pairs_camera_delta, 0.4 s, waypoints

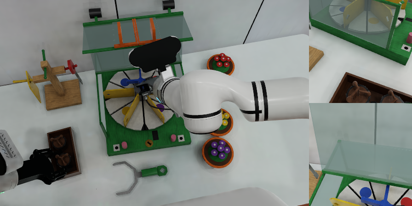R -12 -55 749, -25 -19 95, 92 -36 17, 0. L -237 149 754, 52 -6 85, 62 71 -33, 42. Camera 782, 0 -43 -90

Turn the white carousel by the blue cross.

R: position x=+0 y=+1 z=+0 rotation rx=-0.1 ry=+0.1 rz=-0.1 | L: position x=+1 y=+1 z=-1 rotation rx=-0.2 ry=+0.2 rz=+0.0 grip=-1
